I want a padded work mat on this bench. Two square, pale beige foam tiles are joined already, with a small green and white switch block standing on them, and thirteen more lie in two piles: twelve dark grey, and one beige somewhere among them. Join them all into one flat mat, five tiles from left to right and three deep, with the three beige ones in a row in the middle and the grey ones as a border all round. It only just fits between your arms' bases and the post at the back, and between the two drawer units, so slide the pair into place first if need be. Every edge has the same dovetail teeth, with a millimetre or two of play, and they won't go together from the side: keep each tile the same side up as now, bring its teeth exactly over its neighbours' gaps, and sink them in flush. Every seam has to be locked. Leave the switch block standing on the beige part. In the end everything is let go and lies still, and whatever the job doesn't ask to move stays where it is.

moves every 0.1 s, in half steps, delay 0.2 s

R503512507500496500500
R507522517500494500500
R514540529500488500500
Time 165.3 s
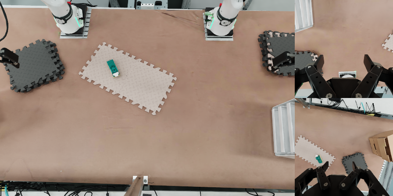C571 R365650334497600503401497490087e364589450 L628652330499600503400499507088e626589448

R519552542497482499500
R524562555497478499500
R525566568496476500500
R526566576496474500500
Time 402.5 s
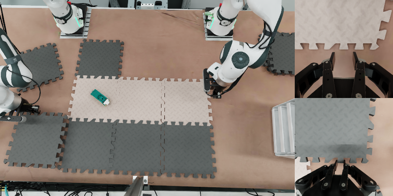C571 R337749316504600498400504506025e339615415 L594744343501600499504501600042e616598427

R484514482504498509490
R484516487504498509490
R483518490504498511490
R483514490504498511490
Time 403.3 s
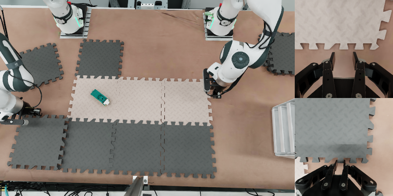C571 R338753314505600499400505504025e338620412 L594744343501600499504501600042e616598427

R480498488503500512490
R484500491502502510490
R489502494502502506490
R495502498
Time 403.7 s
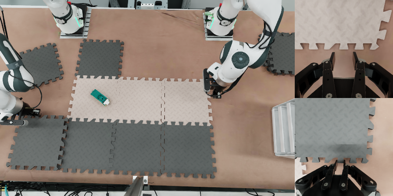C571 R336753313502600499400502503025e338620412 L594744343501600499504501600042e616598427

hold
hold
hold
hold
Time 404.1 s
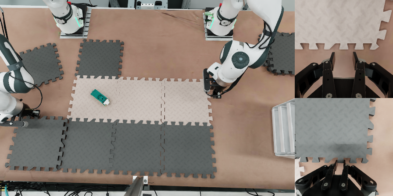C571 R335753312500600500400500504025e339621411 L594744343501600499504501600042e616598427

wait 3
R501498504498500501490
R501500504
R501500504496500500490
R501502504
R501504504
R500506506
R498506507
R498512507
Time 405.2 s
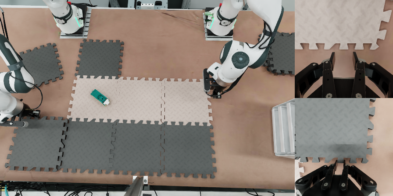C571 R335754312500600499400500504025e339621411 L594744343501600499504501600042e616598427

R498516505
R498518505
R497518503
R499514503
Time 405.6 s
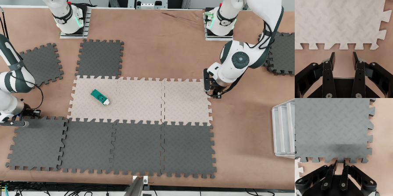C571 R335755312500600499400500504025e338621411 L594744343501600499504501600042e616598427

R499512503
R499510503498500501514
R499508503498500501510
R499508503498500501510
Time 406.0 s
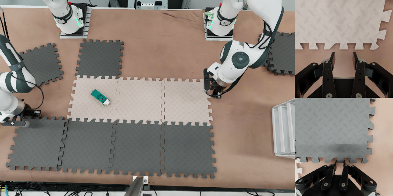C571 R335756312500600499400500504025e338621411 L594744343501600499504501600042e616598427

R499508503
R499508503
R499506503
hold
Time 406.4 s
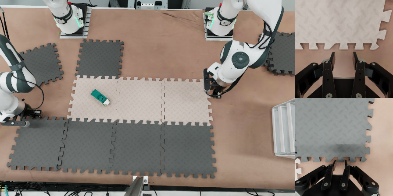C571 R335756312500600498400500504035e338622411 L594744343501600499504501600042e616598427

hold
hold
hold
hold
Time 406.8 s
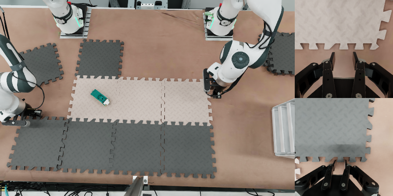C571 R335757313500600498400500504035e338622410 L594744343501600499504501600042e616598427

R501506502
R500514506
R500514506
R500512506
R500508500
R500504494
R499502487
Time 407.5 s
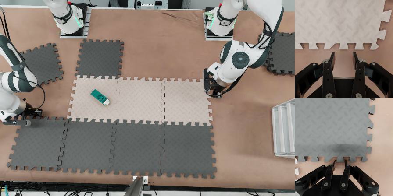C571 R335759313500600498400500504035e338622410 L594744343501600499504501600042e616598427

R500502485
R501502480
R499502477
R500502474
R500504472
R499504475
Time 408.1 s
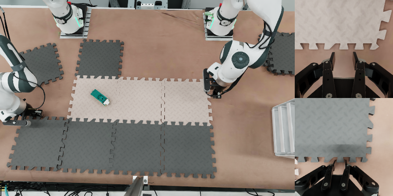C571 R335758313500600497400500504035e338622410 L594744343501600499504501600042e616598427

R499504475
R499504477
R497502477
R499502481
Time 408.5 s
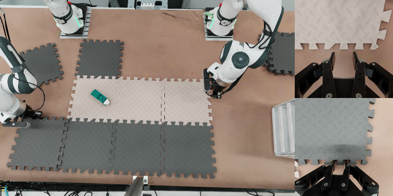C571 R335759310500600496400500504035e338624409 L594744343501600499504501600042e616598427

R499502486
R499500492504500500504
R499496498
R499478498504500500506
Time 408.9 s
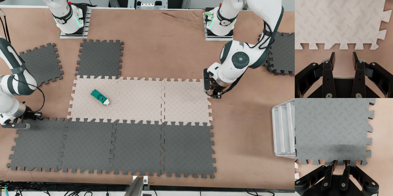C571 R335759309500600496400500504035e338625409 L594744343501600499504501600042e616598427

R499458498
R499426498
R502396499
R505410502
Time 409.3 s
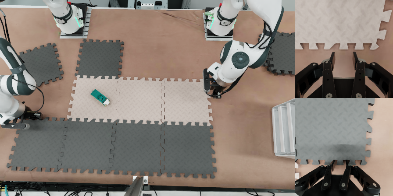C571 R335757308500600497400500505041e338624409 L594744343501600499504501600042e616598427

R509434505
R510464509502500495500
R511488513503500492500
R514496514503500492500
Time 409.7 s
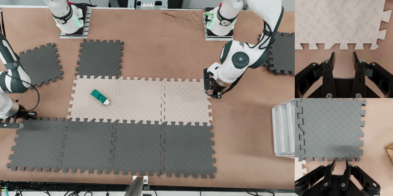C571 R333746307496600496400497504041e340619412 L594744343501600499504501600042e616598427

R513496512503500492500
R509494507502500495500
R506492504
R503492501
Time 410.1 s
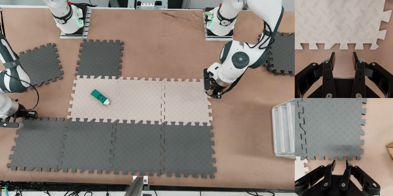C571 R334746308499600498400499505041e339619412 L594744343501600499504501600042e616598427

R500494500
R500496500
hold
hold
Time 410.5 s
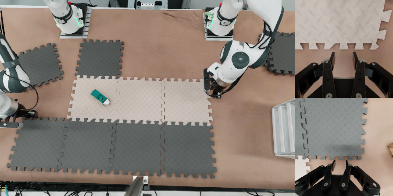C571 R335745308500600498400500505041e339618413 L594744343501600499504501600042e616598427

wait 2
R495500504e499498503
R482498514500496500500e498492507
R462496530501492502500e498482516
R436492551503488503500e497470529
R413488573504486505500e497458540
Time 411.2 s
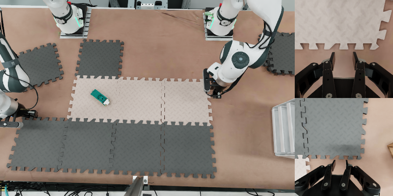C571 R335745309500600498400500503041e339618413 L594744343501600499504501600042e616598427

R396482595502484506500e499446552
R383478617502482506500e502436566
R376474637501482504500e507430577
R373470658501482504500e512426585
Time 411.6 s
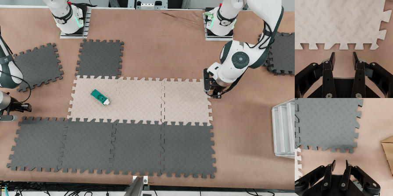C571 R323744320499600502400499495041e338613418 L594744343501600499504501600042e616598427

R376466676501480504500e518424594
R382464691499480503500e525424602
R395464703496482501500e533426610
R411464710496484500500e540430613
